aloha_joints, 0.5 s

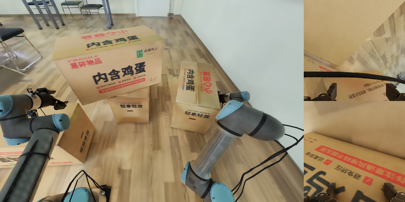R joints 48 -56 90 -133 -46 -122, 729 -568 137, 55 45 -71, -83 23 -50, 88. L joints 100 -111 114 -143 -98 51, 479 533 455, 78 -1 -63, 45 71 54, 87. Camera -46 -5 973, 68 -2 -73, -3 -100 0
[1.744, -1.945, 1.997, -2.502, -1.711, 0.890, 1.00, 0.844, -0.981, 1.576, -2.323, -0.798, -2.130, 1.00]

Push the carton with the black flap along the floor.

[1.793, -1.861, 1.959, -2.596, -1.760, 1.018, 1.00, 0.909, -0.946, 1.523, -2.337, -0.804, -2.090, 1.00]
